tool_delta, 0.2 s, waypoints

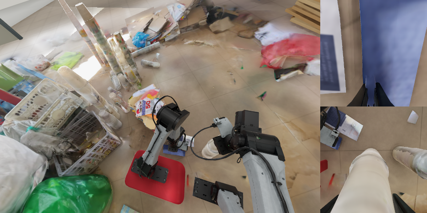R 184 579 124, -8 96 25, 96 1 28, 50. L -47 931 178, -3 100 -2, -18 -2 -98, 9. Camera 964, -14 86 49, 99 16 0

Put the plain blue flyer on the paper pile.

R500500500500500500480 L501498452500501500491
